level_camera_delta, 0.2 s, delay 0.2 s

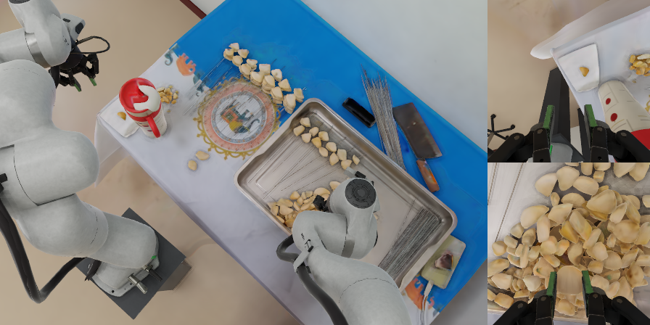R 255 1273 185, 0 100 1, 85 0 -52, 33. L -460 1166 554, 7 98 -16, 92 0 39, 41. Camera 1363, 0 97 26, 100 0 0

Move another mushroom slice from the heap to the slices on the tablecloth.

R432492522500505501499 L500500500500500500501
